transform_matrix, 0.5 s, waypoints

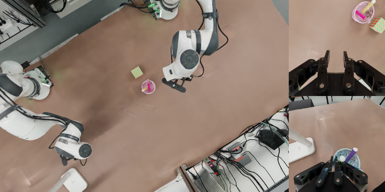R 468 -524 88, -13 -51 -85, -97 25 0, 8. L 435 264 316, 2 3 -100, -85 -53 -4, 32. Camera 476 29 1382, -4 2 -100, 53 85 0
right matrix: -0.213 -0.968 -0.131 0.468 -0.821 0.250 -0.514 -0.524 0.531 -0.002 -0.848 0.088; gripper: 0.008
left matrix: 0.529 -0.848 0.024 0.435 -0.848 -0.529 0.031 0.264 -0.014 -0.037 -0.999 0.316; gripper: 0.032

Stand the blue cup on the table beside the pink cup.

right matrix: -0.213 -0.968 -0.131 0.465 -0.821 0.250 -0.514 -0.505 0.531 -0.002 -0.848 0.107; gripper: 0.000
left matrix: 0.508 -0.861 -0.005 0.427 -0.861 -0.508 -0.001 0.335 -0.002 0.005 -1.000 0.401
